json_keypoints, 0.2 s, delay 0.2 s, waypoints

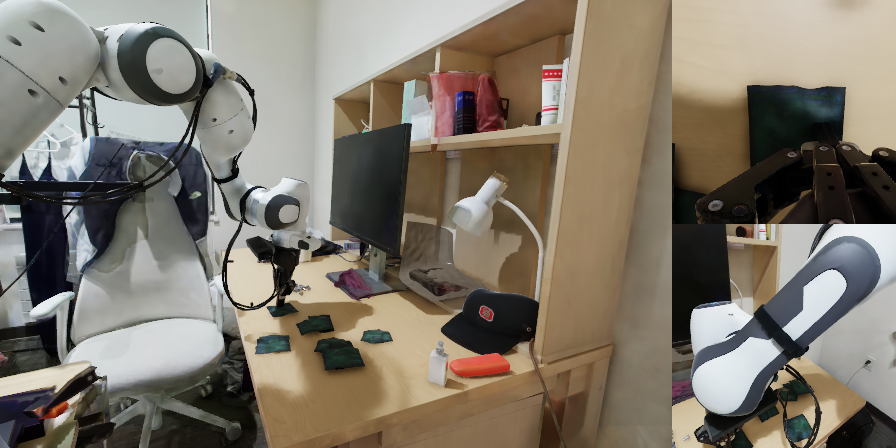R 582 244 19, -10 8 -99, 15 99 6, 0. Camera 191 -551 390, 58 80 -16, 81 -59 2
{"arm": {"points": [594.2, 234.5, 138.3, 580.7, 234.0, 18.6, 583.7, 254.1, 19.9]}}

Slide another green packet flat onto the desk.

{"arm": {"points": [597.7, 115.7, 175.1, 585.2, 117.8, 55.3, 588.1, 137.7, 57.0]}}
